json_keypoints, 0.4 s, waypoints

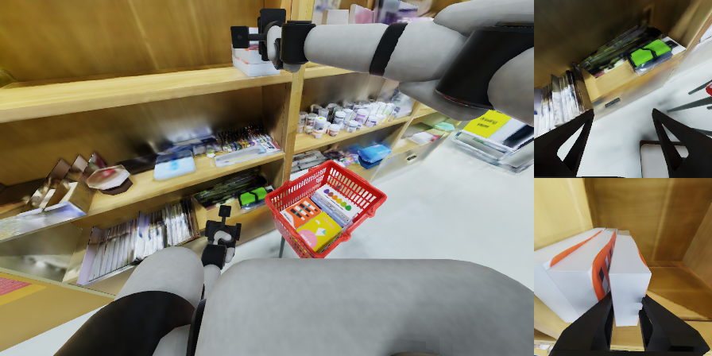R 708 73 98, 96 28 -5, 5 1 100, 30. L 400 247 -494, 75 13 -64, 0 -98 -20, 89. Base. Camera 66 60 138, 70 1 -72, 1 -100 0
{"right": {"points": [593.0, 38.7, 103.8, 706.8, 72.5, 73.0, 709.2, 72.9, 123.3]}, "left": {"points": [309.2, 232.0, -417.2, 399.7, 193.7, -505.2, 399.9, 301.0, -483.7]}, "base": [0.0, 0.0, 0.000]}

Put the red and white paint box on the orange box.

{"right": {"points": [601.9, 40.4, 135.4, 705.2, 71.1, 68.9, 722.8, 76.0, 148.0]}, "left": {"points": [309.4, 232.1, -417.3, 399.7, 193.7, -505.4, 399.9, 301.0, -484.0]}}
